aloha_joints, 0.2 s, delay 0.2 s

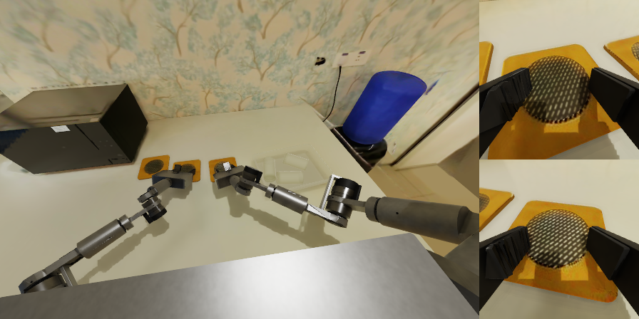R joints 140 -106 -118 -54 -19 52 54, 599 5 25, 79 20 -58, 24 -97 0, 72. L joints 69 97 -60 -75 26 43 -54, 620 204 25, 78 -22 -59, -28 -96 0, 72. Base. Head -8 49. Camera 85 -9 683, 65 -8 -75, -13 -99 -1
[1.201, 1.696, -1.056, -1.310, 0.455, 0.759, -0.951, 1.00, 2.448, -1.852, -2.055, -0.937, -0.328, 0.911, 0.944, 1.00, 0.000, 0.000, 0.000, -0.138, 0.850]

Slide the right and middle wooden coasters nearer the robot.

[1.242, 1.670, -0.975, -1.368, 0.496, 0.791, -1.028, 1.00, 2.431, -1.835, -2.150, -1.022, -0.317, 1.015, 1.027, 1.00, 0.000, 0.000, 0.001, -0.138, 0.848]
